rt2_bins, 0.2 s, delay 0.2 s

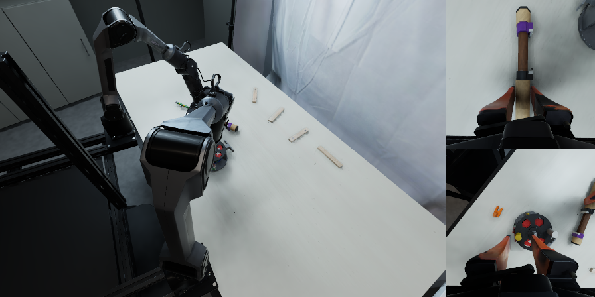R 212 -24 115, -11 18 -98, 77 64 3, 35. L 334 200 20, 16 -31 -94, -90 -44 -1, 26. Camera 14 -423 688, 33 51 -79, 84 -54 1

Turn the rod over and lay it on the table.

0 128 127 127 127 127 132 169 128 128 128 128 128 128 255
